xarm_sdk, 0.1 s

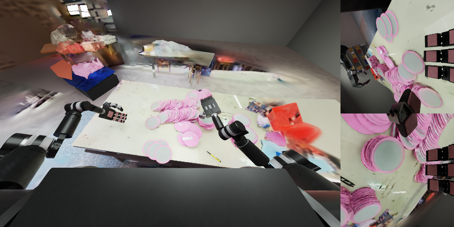R 690 -322 281, 53 56 -64, 77 -63 10, 70, tips -29 90 163, -16 162 187, -20 187 164, -17 207 136. L 721 460 215, 82 -55 -14, 28 18 94, 61, tips -25 -97 158, -21 -160 172, -29 -183 149, -28 -199 119. Base. Camera 108 -2 932, 65 0 -76, 0 -100 0
right.set_servo_cartesian([689.7, -322.2, 280.9, 171.5, -50.0, 57.3])
right.set_gripper_position(511)
right.move_thumb(-28.8, 89.8, 162.6)
right.move_index(-15.8, 162.0, 187.1)
right.move_middle(-20.4, 186.8, 164.2)
right.move_ring(-16.9, 206.5, 136.4)
left.set_servo_cartesian([720.6, 460.1, 214.6, 98.4, 17.8, 58.7])
left.set_gripper_position(423)
left.move_thumb(-25.3, -97.1, 158.3)
left.move_index(-20.9, -159.7, 171.7)
left.move_middle(-28.6, -183.1, 148.7)
left.move_ring(-28.5, -198.9, 118.7)
base.move(0.0, 0.0, 0.0)

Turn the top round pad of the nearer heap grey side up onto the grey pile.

right.set_gripper_position(513)
right.move_thumb(-28.8, 89.9, 162.5)
right.move_index(-15.3, 162.5, 187.5)
right.move_middle(-20.0, 187.2, 164.6)
right.move_ring(-16.4, 207.0, 136.7)
left.set_servo_cartesian([687.6, 428.9, 222.4, 94.9, 19.0, 54.7])
left.set_gripper_position(418)
left.move_thumb(-25.1, -97.2, 158.3)
left.move_index(-20.9, -159.8, 171.7)
left.move_middle(-28.9, -182.8, 148.5)
base.move(-0.1, 0.0, 0.0)
